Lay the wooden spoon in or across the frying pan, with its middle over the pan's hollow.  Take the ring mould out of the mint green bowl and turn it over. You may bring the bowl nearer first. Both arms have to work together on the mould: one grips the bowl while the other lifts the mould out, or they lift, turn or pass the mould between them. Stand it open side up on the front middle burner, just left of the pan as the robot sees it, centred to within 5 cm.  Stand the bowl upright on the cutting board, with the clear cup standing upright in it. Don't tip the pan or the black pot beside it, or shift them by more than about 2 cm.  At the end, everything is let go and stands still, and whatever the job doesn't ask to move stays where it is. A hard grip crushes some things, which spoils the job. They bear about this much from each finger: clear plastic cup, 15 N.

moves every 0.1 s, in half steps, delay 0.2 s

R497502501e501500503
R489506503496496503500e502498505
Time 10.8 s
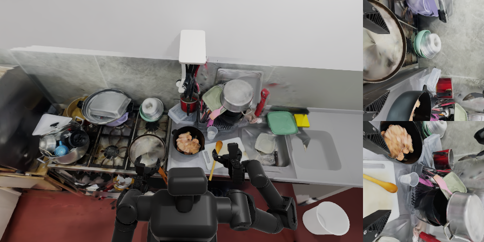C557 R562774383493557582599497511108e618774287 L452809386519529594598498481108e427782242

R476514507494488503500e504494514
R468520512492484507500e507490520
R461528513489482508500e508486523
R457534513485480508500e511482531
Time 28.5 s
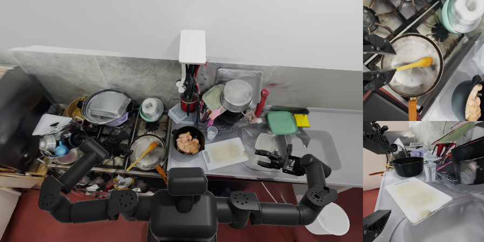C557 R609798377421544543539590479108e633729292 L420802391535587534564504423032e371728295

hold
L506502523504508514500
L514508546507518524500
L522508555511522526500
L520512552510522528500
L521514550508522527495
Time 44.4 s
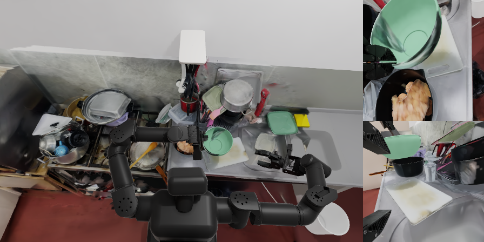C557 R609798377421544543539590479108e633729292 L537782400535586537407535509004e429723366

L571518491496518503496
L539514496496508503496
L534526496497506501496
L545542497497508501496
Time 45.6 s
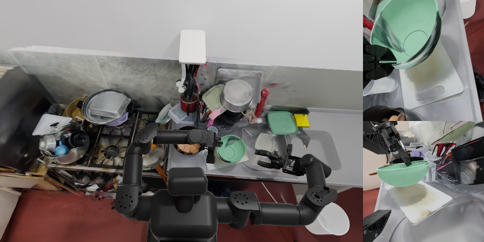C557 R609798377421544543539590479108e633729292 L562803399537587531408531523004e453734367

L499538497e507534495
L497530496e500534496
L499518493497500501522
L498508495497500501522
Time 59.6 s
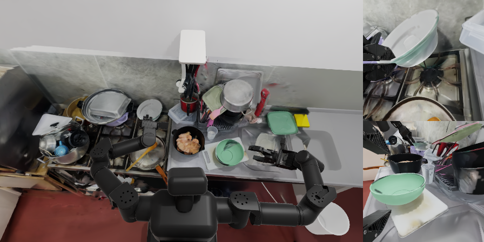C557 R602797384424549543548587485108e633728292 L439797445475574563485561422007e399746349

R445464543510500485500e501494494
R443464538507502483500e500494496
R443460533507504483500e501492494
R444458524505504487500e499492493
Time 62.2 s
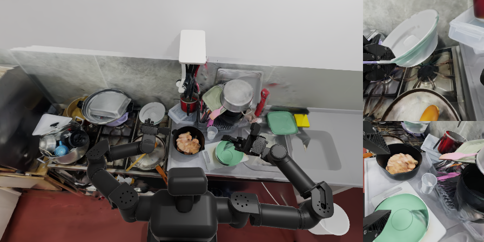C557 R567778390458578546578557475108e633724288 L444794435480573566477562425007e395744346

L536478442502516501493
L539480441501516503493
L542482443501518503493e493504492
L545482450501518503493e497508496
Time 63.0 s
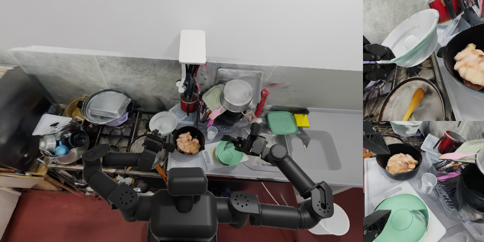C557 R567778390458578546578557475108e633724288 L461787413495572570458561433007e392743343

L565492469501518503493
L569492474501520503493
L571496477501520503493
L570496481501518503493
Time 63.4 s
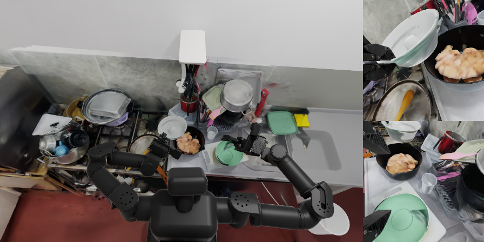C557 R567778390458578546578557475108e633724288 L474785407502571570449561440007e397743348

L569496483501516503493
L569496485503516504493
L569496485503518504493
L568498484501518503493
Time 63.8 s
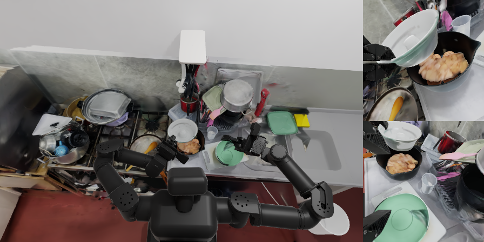C557 R567778390458578546578557475108e633724288 L489784403510571570440560447007e405743354

L569496485502516501493e548482528
L569494485502516501493e552478530
L569494485503516504493
L568494487503516504493
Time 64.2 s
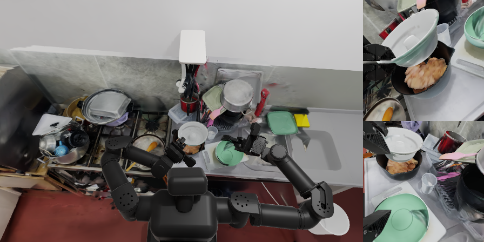C557 R567778390458578546578557475108e633724288 L503784399518571568433560456007e415742360

L564498487501516503493
L541496492502510501493
L532496492502508501493e524482511
L533498493499508502493e524480511
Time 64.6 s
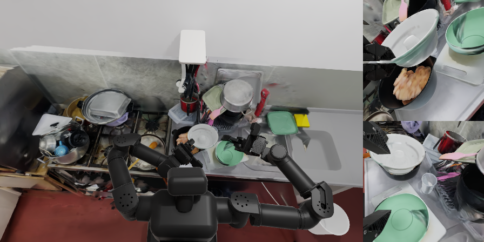C557 R567778390458578546578557475108e633724288 L516784397523571567428559463007e423741363

L531496497502508501493
L524496497502506501493
L519498494
L517498498500504500493
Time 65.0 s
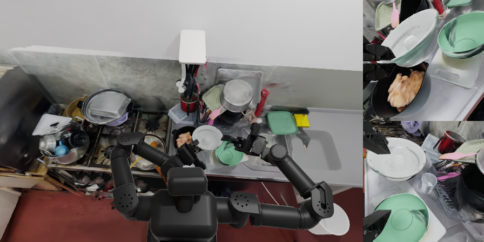C557 R567778390458578546578557475108e633724288 L523783395527571565425558468007e428739365

L514496499
L513498498500502500493e512484504
L514500496500504500493e513484505
L512496499
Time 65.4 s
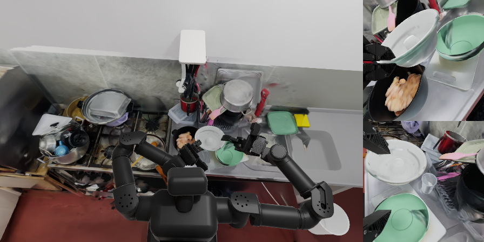C557 R567778390458578546578557475108e633724288 L527783394529571565424558470007e430738366

L505498498
hold
hold
hold
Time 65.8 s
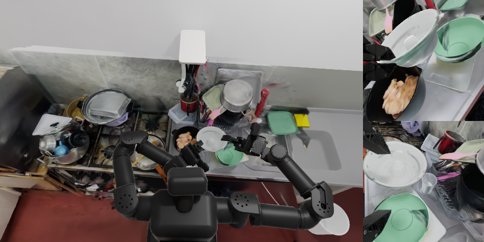C557 R567778390458578546578557475108e633724288 L529783394530571564424558472007e432737366

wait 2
R498504504500500500479
R497508505501500498479
R494510506501498498483
R491510504501498498492
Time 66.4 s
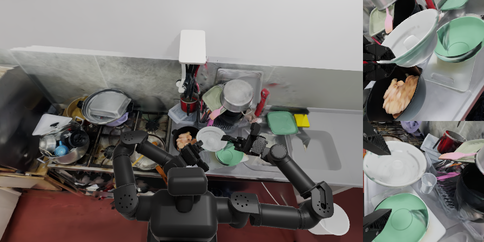C557 R568778391459578547578557475100e633724288 L528783394530571564424558471007e432736366

R493510505501500498478
R494508503500498500479
R494508503498498499483
R497508505499500497493
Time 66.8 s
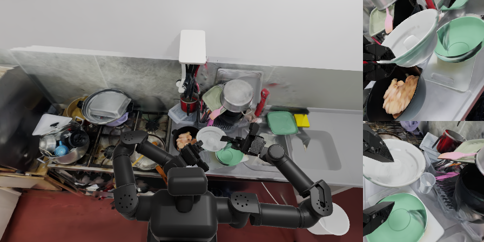C557 R567780392459578547579556476078e633724289 L528783394530571564424558471007e432736366

R495508504
R494508503
R494508503500498500479
R495508504500500500479
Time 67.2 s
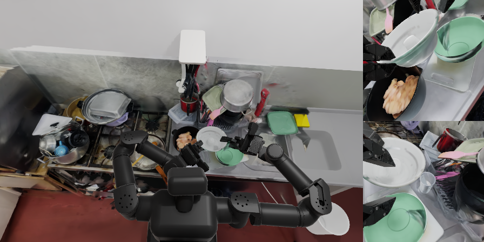C557 R566781393460579547580555476067e633725291 L528783394530571564424558471007e432736366

R496508503500500500484
R496508503501498498494
R494506503
R492506502
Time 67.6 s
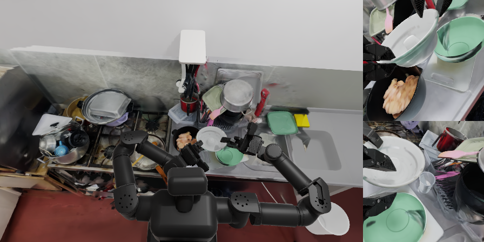C557 R566782394461579548580554476047e633725292 L528783394530571564424558471007e432736366

R496506503
R497504501500500500460
R497502501500500500460
R497502501500500500465
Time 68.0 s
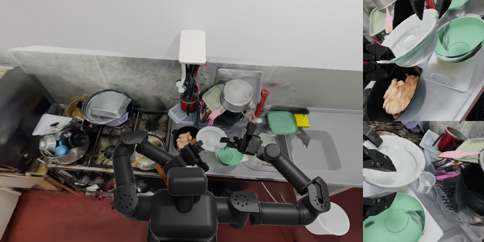C557 R565783394461579548581554476041e633726293 L528783394530571564424558471007e432736366

R497502501500500500484
R495502497500498500490
R495502497500498500490
R495502497500498500490
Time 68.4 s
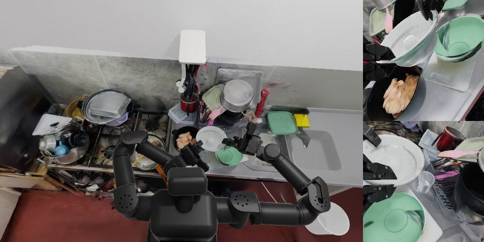C557 R566783394462579548581554476011e633726293 L528783394529571564424558471007e432736366

R495502497
R496502498
R496500498
R496500498
R496500498
R496500498
R496500498
R496500498
R496500498
R496500498
R496500498
R496500498
hold
R496500498 L502500501502500501528
R496500498 L502500501502500501528
L502500501500500500522
R504500502500502500494 L500500500500500500508
R505500503500502500495
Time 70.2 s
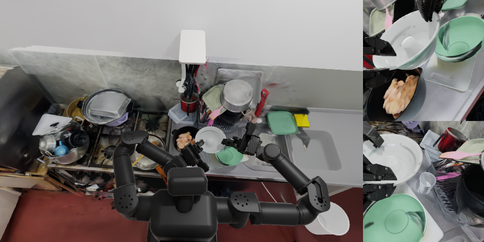C557 R565783394461579547581554477007e633726293 L529783394529570565423558472029e432736366

R505500503500502500495
R505500503
R505500503
R505500503 L492486485
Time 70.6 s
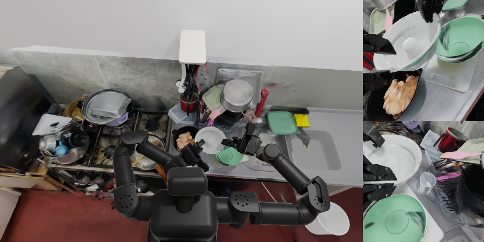C557 R564783394461579547581554477007e633726293 L529783394529570565423558472033e432736366

R504498502 L486470472
L488468471493506496500
L488474475485508494500
L491486488480510491500e441514484
L496496495477512488500e437528477
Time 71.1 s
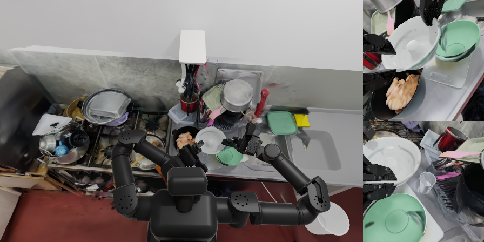C557 R565783394461579547581554477006e633726293 L526778389531572562423558471033e429734366

L495498502475510487500
L496500500474512488500
L496498503486506492500
L497498505
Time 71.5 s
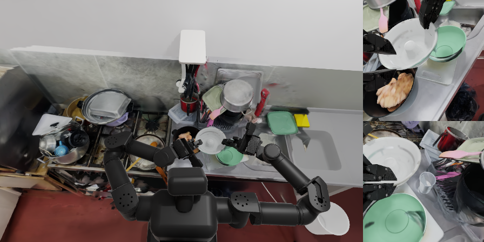C557 R565783394461579547581554476006e633726293 L525777388542579545425558469033e417738362

L500504496
L500504496
L499504497
L499504497
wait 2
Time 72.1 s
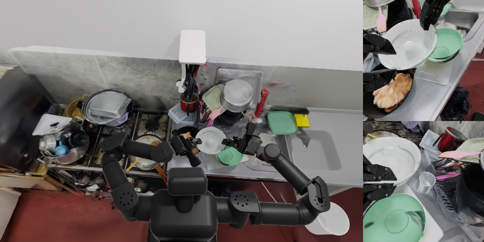C557 R565783394461579548581554477006e633726293 L525777388544579542426559467033e414740360

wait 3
L500518496507504495500
L499532493512508491500
L495536488506508494500
L501528498504504497500
L508522507
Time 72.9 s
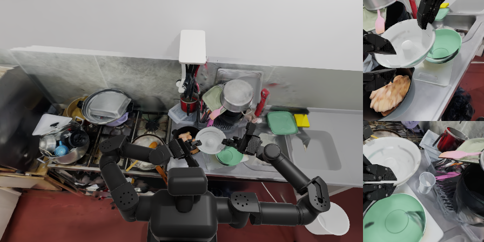C557 R565783394461579548581554477006e633726293 L525780387549575544428564473033e411743358

L509522505501500498500
L507512504
L504510505
L507508508
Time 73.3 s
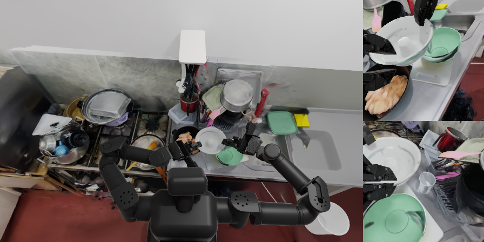C557 R565783394461579548581554477006e633726293 L526784388551573545428565475033e410746357

L507510508
L508512507
L506510506
L503506504500500500466
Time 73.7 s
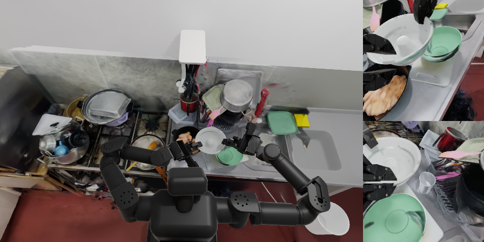C557 R565783394461579548581554477006e633726293 L527786389551573545428565475033e411746357

L501500503500500500466
L502500501500500500476
L499500502500500500495
L498500504500500500495
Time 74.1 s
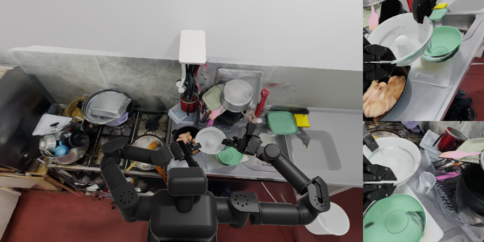C557 R565783394461579548581554477006e633726293 L528787389551573545428565475005e411747357

L498500504500500500495
hold
hold
hold
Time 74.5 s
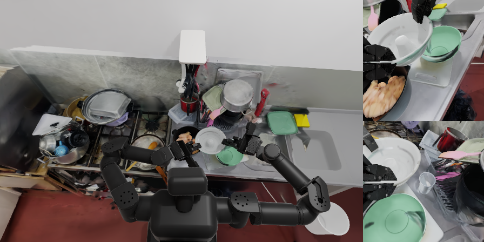C557 R565783394461579548581554476006e633726293 L528787389552573545428565476005e411747357

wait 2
R500502500500500500540
R501502498500500500540
R501502498500500500540
R500502500500500500540 L506498494
R498502499500500500540 L506498494
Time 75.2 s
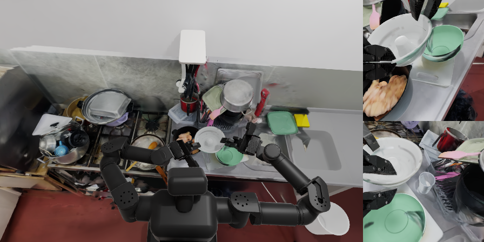C557 R565783394461579548581554477037e633726293 L527787390551573545429565475004e411747357

R498502499500500500540 L505498496
R498502499500500500532
R500500500500500500520
R500500500500500500509
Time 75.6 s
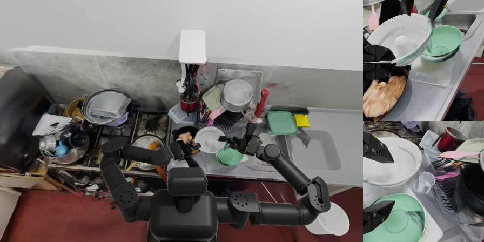C557 R565783394461579548581554477086e633726293 L528787390551573545428565475004e411747357

hold
hold
hold
hold
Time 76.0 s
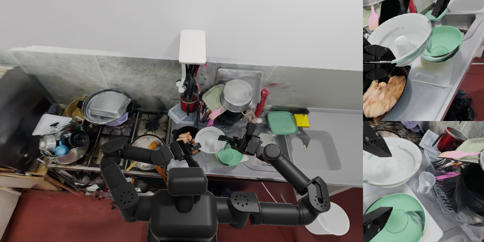C557 R565783394461579548581554477100e633726293 L528787390551573545428565475004e410747356

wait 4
L469498499
L440496497500498500496
L425494500
L456498497
L454498500497492501496
L439498499497486501496
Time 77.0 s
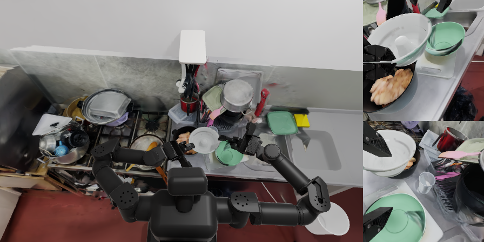C557 R565783394461579548581554477100e633726293 L518786389551573545428565475004e401745351

L426496503497482501496
L457498500497490501496
L454498500496490500496
L437498502496486500496e461502454
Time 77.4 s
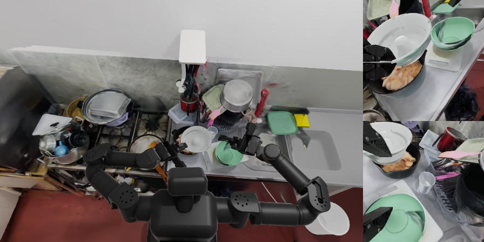C557 R565783394461579548581554477100e633726293 L506786389546574548430564468004e393744344

L425498505497482501496e456500447
L457500500497490501496
L454500500496490500496
L437500502496486500496
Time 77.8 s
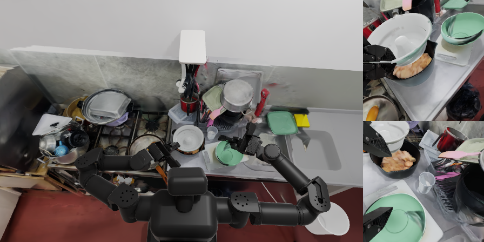C557 R565783394461579548581554477100e633726293 L496785390542575550433563461004e387743337

L425498505497482501496
L456498501498488499496
L454502500498490499496
L437506498497486501496
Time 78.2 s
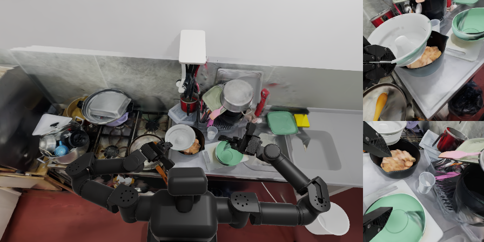C557 R565783394461579548581554477100e633726293 L483785390537577552437562453004e380740328

L424506502497482501496
L456502501498490499496
L454506500497492501496
L439510499496488500496
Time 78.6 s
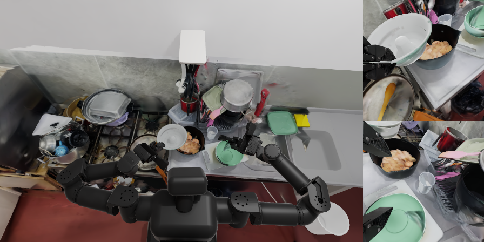C557 R565783394461579548581554477100e633726293 L473786390532578554441561447004e376737319

L422512501496484500496
L454506500497490501496
L453510499499490502496
L439516499497490501496
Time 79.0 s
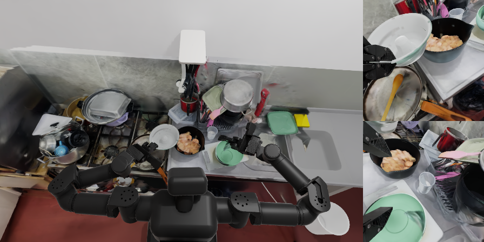C557 R565783394461579548581554477100e633726293 L461787390528579554446560441004e372732307

L424522498495486502496
L452512501497490501496
L455516499498492499496
L441522495498490499496
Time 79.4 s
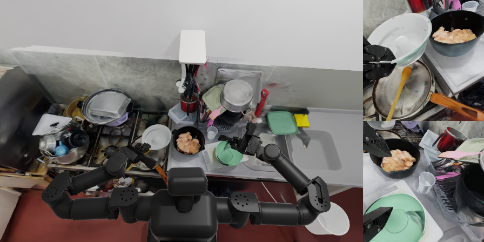C557 R565783394461579548581554477100e633726293 L450790390523580555449558436004e371728298

L423528495495486502496e501464453
L454518496497492501496e502472476
L454518498497492501496
L441524495497490501496
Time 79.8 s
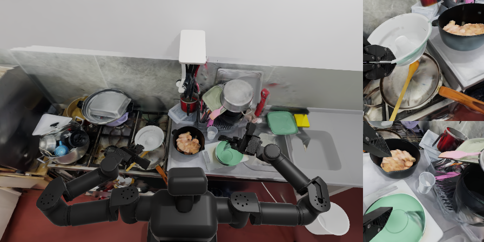C557 R565783394461579548581554477100e633726293 L439793389520581556454558433004e371724290

L425530496496488503496
L454520496497494501496
L452520497497492501496
L441524495498490499496
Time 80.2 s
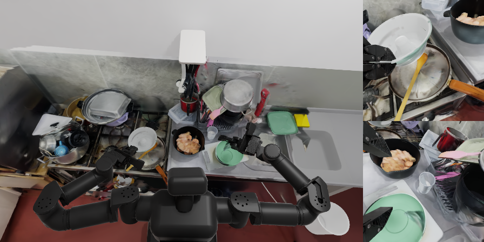C557 R565783394461579548581554477100e633726293 L428797389516582555457556430004e371720285

L426530494496488500496
L453520495496492500496
L454520498497492501496
L443524496497490501496
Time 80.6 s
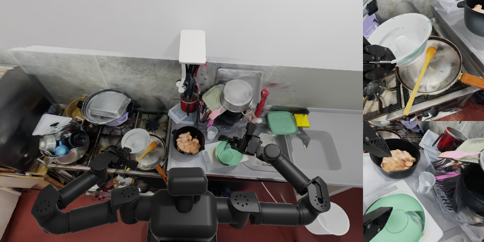C557 R565783394461579548581554477100e633726293 L418801388513582555461555426004e372718281

L424530493497488501496e505478491
L453518495498492499496e504480497
L452520492497492501496
L443524496497490501496
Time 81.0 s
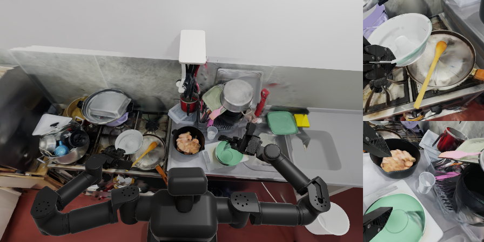C557 R565783394461579548581554477100e633726293 L408805388511583555465555424004e373716280

L424530493496488503496
L454518496497494501496
L453520495497492501496
L441526495498490499496
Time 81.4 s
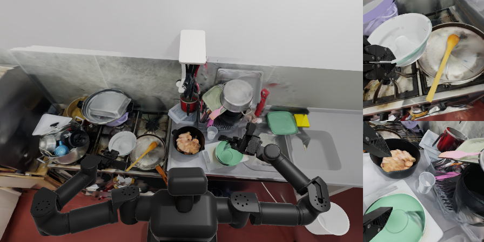C557 R565783394461579548581554477100e633726293 L396810387506584554469553421004e373715279

L428532495497488501496
L456520497497492501496
L462526500
L451538506498496499496
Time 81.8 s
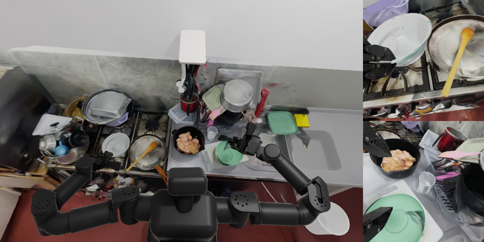C557 R565783394461579548581554477100e633726293 L386814386503584553473552419004e373715280

L435548503497492501496
L462528502e498502521
L468534505e496508525
L464550512
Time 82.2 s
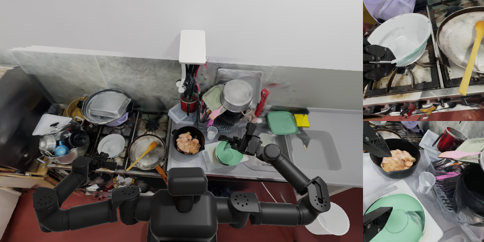C557 R565783394461579548581554477100e633726293 L377821388502585553476552418004e372718283

L458558511
L473544504
L488530501
L496516498500500500521
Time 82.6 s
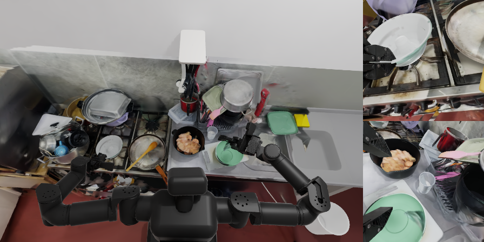C557 R565783394461579548581554477100e633726293 L370830390502585553476552418004e371722289

L496506498500498500521
L496504495498498499517
L497504496498500499507
L496502498
